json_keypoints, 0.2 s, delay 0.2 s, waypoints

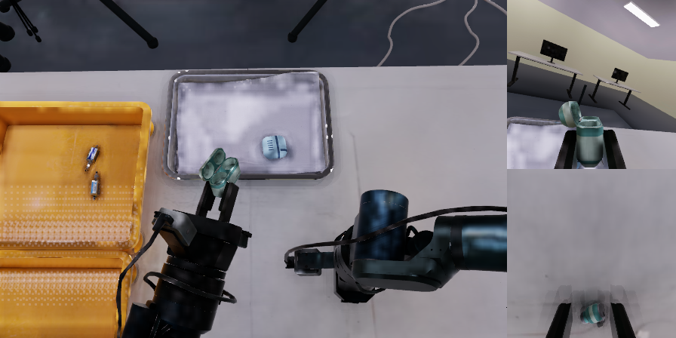R 272 -180 23, 0 -1 -100, 100 -7 0, 35. L 352 38 254, 94 -29 16, -33 -88 34, 22. Camera 131 -6 860, 39 -1 -92, -1 -100 0
{"right": {"points": [272.5, -179.5, 143.1, 244.2, -178.6, 23.2, 299.5, -182.2, 23.0]}, "left": {"points": [239.4, 73.6, 234.3, 345.5, 19.8, 260.6, 359.4, 56.5, 246.4]}}

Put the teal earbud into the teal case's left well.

{"right": {"points": [273.2, -179.7, 137.8, 244.6, -179.0, 17.9, 300.7, -182.5, 17.7]}, "left": {"points": [238.6, 73.3, 234.3, 348.4, 29.1, 256.8, 355.0, 46.7, 250.0]}}
